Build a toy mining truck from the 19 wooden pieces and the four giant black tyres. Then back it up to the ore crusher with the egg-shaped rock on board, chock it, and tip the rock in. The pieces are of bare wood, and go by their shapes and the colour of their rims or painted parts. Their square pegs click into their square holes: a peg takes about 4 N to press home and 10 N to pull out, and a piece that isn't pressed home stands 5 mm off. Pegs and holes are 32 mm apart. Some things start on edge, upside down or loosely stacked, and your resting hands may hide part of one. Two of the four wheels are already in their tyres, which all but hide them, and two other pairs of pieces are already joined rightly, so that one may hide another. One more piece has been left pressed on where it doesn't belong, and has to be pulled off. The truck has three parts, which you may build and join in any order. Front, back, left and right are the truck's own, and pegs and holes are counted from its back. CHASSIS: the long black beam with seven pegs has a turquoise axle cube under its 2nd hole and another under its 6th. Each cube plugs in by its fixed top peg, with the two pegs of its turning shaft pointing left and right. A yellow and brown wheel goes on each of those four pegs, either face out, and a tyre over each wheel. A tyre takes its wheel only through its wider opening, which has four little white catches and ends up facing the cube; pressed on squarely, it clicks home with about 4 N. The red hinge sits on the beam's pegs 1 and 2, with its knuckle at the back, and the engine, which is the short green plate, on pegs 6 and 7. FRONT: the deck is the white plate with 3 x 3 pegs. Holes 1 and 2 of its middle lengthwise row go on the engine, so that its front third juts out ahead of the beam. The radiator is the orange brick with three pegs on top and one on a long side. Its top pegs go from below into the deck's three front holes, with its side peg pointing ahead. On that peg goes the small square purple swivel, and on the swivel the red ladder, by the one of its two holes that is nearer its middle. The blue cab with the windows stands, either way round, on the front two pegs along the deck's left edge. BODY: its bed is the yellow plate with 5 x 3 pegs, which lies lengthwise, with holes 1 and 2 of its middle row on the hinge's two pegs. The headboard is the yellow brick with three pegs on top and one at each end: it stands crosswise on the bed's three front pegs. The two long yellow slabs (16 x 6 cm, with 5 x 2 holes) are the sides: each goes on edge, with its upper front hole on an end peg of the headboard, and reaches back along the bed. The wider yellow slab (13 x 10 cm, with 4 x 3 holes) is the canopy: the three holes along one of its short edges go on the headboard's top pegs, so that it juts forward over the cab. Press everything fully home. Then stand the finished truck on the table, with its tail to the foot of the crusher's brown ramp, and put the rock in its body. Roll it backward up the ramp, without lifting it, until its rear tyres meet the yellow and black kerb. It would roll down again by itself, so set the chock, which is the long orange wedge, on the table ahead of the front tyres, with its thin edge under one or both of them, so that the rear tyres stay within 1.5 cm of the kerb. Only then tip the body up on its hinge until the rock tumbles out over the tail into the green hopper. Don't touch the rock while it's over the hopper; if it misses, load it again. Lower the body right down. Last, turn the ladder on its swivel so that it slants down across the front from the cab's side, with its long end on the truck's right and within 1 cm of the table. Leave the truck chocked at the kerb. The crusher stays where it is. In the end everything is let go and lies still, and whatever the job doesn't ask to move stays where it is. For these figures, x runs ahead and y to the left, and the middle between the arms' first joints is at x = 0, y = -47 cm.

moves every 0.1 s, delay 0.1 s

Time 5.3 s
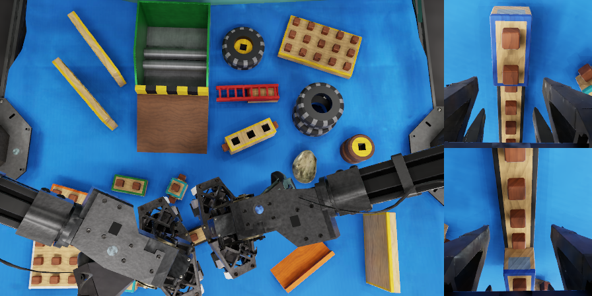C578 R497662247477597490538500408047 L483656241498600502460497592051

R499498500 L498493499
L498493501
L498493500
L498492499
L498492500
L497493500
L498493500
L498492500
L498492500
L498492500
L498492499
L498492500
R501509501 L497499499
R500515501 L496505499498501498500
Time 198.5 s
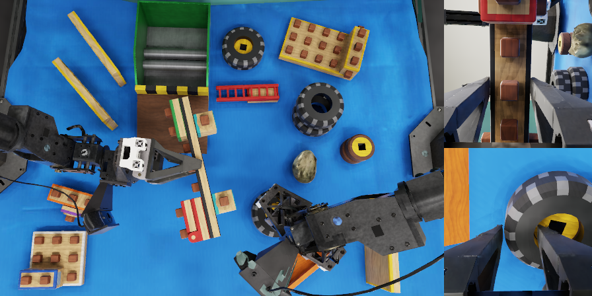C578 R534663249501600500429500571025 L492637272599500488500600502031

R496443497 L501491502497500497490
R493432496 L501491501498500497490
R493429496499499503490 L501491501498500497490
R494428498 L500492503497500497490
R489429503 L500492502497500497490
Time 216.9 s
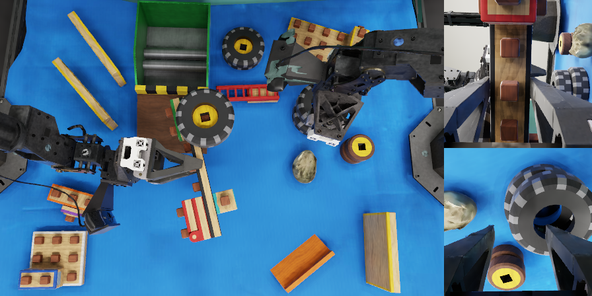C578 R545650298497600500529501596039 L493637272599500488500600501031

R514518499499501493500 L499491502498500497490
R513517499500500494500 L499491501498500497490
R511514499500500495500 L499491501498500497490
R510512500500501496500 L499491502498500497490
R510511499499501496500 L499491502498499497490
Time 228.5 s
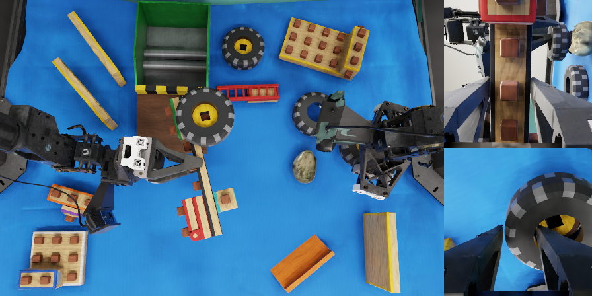C578 R566658278502600500533499594024 L493637273599500489500600501031

R509518501500499499490 L499490500498501497490
R510516501 L499490500498500497490
R510514501501499496490 L499491500498500497490
R511511501501499495490 L500490501498500497490
R510510501501500496490 L499491501498500497490
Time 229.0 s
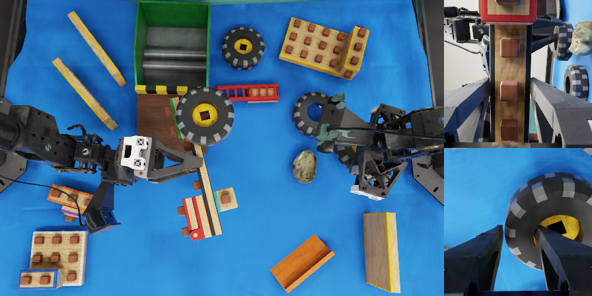C578 R565660278499600500532501595024 L493637273599500489500600501031

R511510502501500495490 L499490500498501497490
R510506501501500495490 L499490499498501497490
R509502501501499495490 L499490500498501497490
R509503501501499495490 L499491502498500497490
R506503502501499497490 L499491501498500497490
R504504501 L499490502497500497490
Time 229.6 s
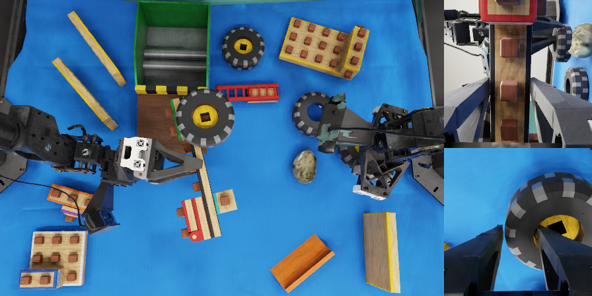C578 R566660278501600500532500595024 L493637272599500488500600502031

R504504501 L500490502498500497490
R505505501 L499491501498500497490
R505505501501500497490 L499491502498499497490
R504505501 L500491502498500497490
R504505501 L499491501497500497490
R505505501 L499490501498500497490
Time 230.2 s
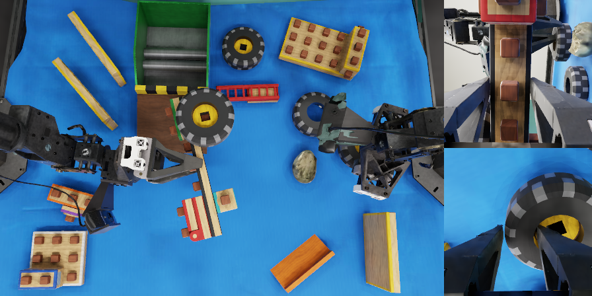C578 R566660278500600500532500595024 L493638272599500488500600501031

R505505501 L500490502498500497490
R505505500500500497490 L500489500498500497490
R505506500500499497490 L499490501498500497490
R504505501 L499490501498500497490
R505506501501500497490 L499490500498500497490
R505506501501500497490 L499490501498500497490
R505506501501500497490 L499490501498500497490
R505505501 L499489500498500496490
R505492501 L499489500498501496490
R504478501 L499490500498500497490
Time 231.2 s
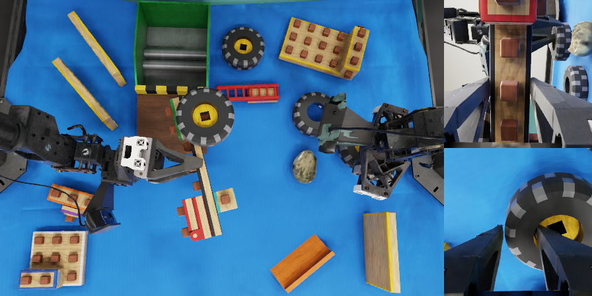C578 R566659278500600500532500595024 L493637273599500489500600501031

R504463501 L499490500498500497490
R504455500 L499491501498500497490
R493452496 L499490500498500497490
R482453492500499497490 L499491500498501497490
R472467486500497498490 L499491500498501497490
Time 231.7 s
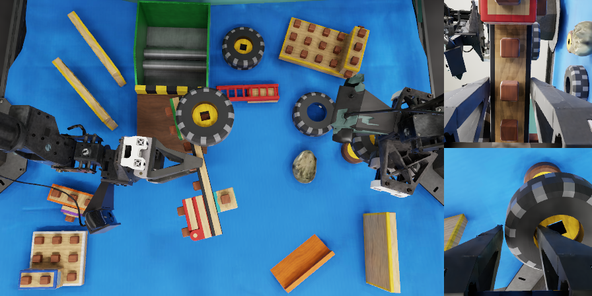C578 R564638277500600500531500595024 L493637273599500489500600501031

R468482484501497498490 L500490499498501497490
R465490483501498498490 L499492502498500497490
R477497488 L500490502498499497490
R476497488501498498490 L499490502497500497490
R471495487 L499491501498500497490
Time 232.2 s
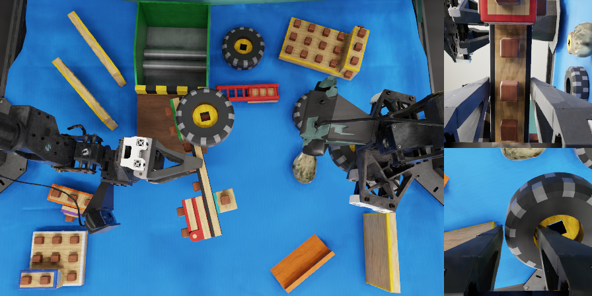C578 R550630272499600500529501596024 L493637273599500489500600501031

R467494484501498498490 L499490500498500497490
R477498488 L499490501498500497490
R476498488501498498490 L499491500498500497490
R471495487501498499490 L499490501498500497490
R466493484 L499491501498500497490
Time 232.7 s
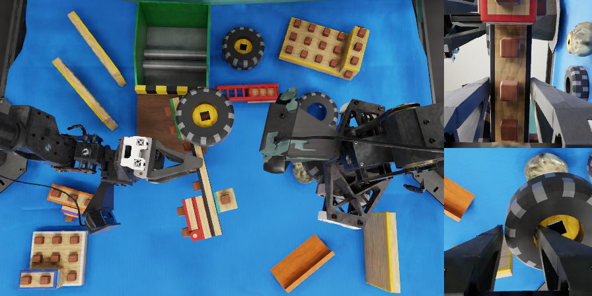C578 R537625266498600499526501597024 L493637273599500489500600501031

R477498488 L499490500498501497490
R476497488501498499490 L499491501498500497490
R471495487 L499490500498500497490
R465493484501497499490 L499491500498500497490
R477496488501497499490 L499490500498501497490
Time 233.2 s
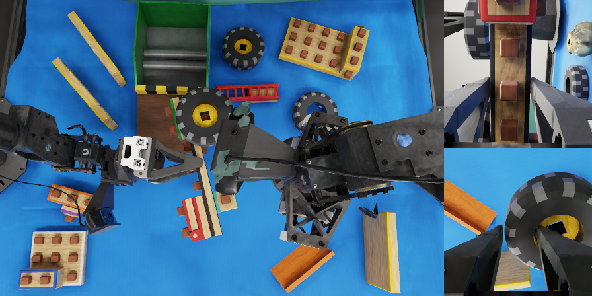C578 R524621261498600499524501597024 L493637273599500489500600501031

R477496488 L499491500498500497490
R471495486501498499490 L499491501498500497490
R465494483502497499490 L499490501498500497490
R476496488 L499490500498500497490
R479500488501498499490 L499490500498500497490
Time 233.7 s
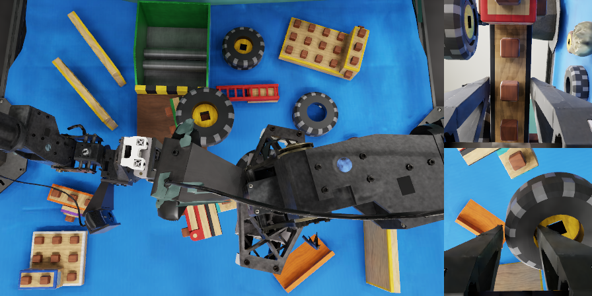C578 R512617255497600500521501598024 L493637273599500489500600501031

R478500489501498500490 L499491500498501497490
R478501488 L499490500498501497490
R481501489 L499491500498500497490
R486502491501498499490 L499491502497500497490
R492506494 L499490500498500497490
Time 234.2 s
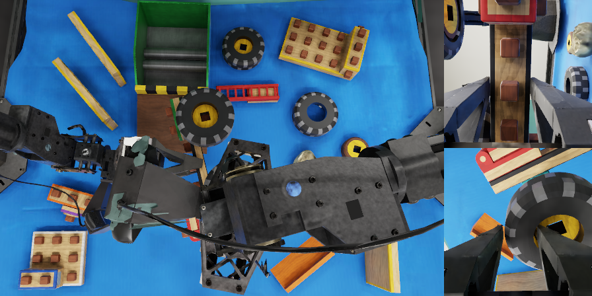C578 R503615252496600499520501598024 L493637273599500489500600501031

R497511496 L499491501498500497490
R499512497 L499491500498500497490
R501514498 L499490501498500497490
R502515498 L499490501498500497490
R502516499 L499490501498500497490
